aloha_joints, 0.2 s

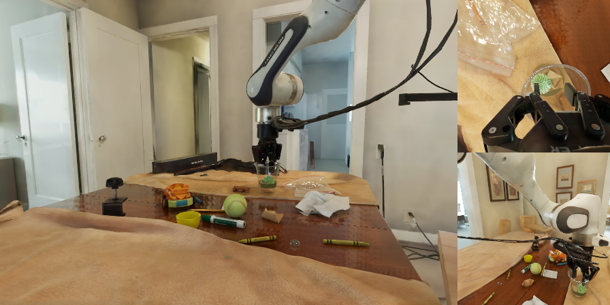R joints -21 33 -3 -101 2 135 -13, 607 -263 89, 0 0 -100, 19 98 0, 47. Camera 187 530 250, 59 -80 -11, -80 -59 -2
[-0.370, 0.578, -0.047, -1.771, 0.028, 2.360, -0.229, 0.53]

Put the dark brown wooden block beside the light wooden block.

[-0.367, 0.513, -0.048, -1.754, 0.022, 2.276, -0.231, 0.54]
